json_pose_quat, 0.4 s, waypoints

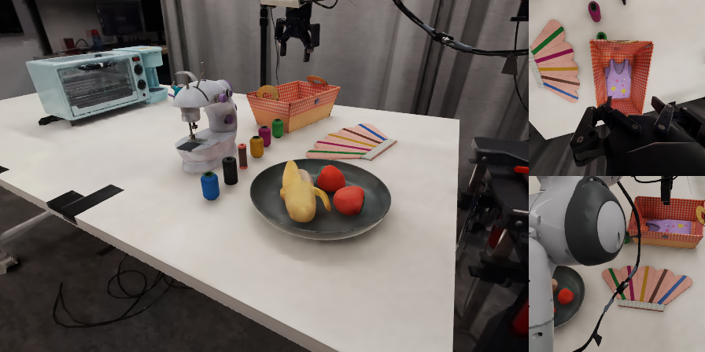R 688 -398 192, 10 -6 -99, 93 -35 12, 88. Camera 390 518 320, 36 -80 -49, -92 -39 -3
{"arm": {"position": [0.688, -0.398, 0.192], "rotation": [0.054, 0.822, 0.566, 0.024], "gripper": 0.088}}

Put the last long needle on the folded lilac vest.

{"arm": {"position": [0.688, -0.397, 0.194], "rotation": [0.056, 0.825, 0.562, 0.025]}}
